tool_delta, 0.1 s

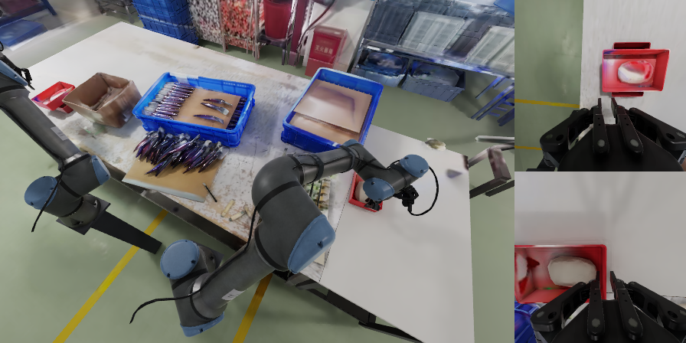R 491 824 348, 0 100 0, -40 0 -91, 22. L -1258 687 966, 0 100 -1, 37 1 93, 22. Camera 882, 0 85 53, 100 0 0

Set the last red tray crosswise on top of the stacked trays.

R499501510500500500499 L500500500500500500501
